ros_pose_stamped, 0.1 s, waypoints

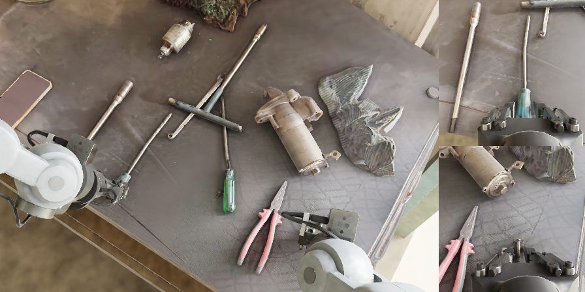R 512 -174 11, 49 13 -86, 26 -96 0, 19. L 409 221 16, 42 3 -91, 7 -100 0, 35. Camera 143 -148 956, 41 22 -88, 47 -88 0
right_pose: {position: {x: 0.5122, y: -0.1743, z: 0.0108}, orientation: {x: -0.956, y: -0.128, z: -0.262, w: 0.033}}
right_gripper: {position: 0.0194}
left_pose: {position: {x: 0.4092, y: 0.2206, z: 0.0159}, orientation: {x: -0.976, y: -0.034, z: -0.215, w: 0.007}}
left_gripper: {position: 0.0347}

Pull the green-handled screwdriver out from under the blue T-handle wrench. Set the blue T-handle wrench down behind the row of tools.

right_pose: {position: {x: 0.4963, y: -0.1795, z: 0.0346}, orientation: {x: -0.957, y: -0.126, z: -0.259, w: 0.030}}
right_gripper: {position: 0.0195}
left_pose: {position: {x: 0.4020, y: 0.2171, z: 0.0500}, orientation: {x: -0.976, y: -0.030, z: -0.217, w: 0.006}}
left_gripper: {position: 0.0263}
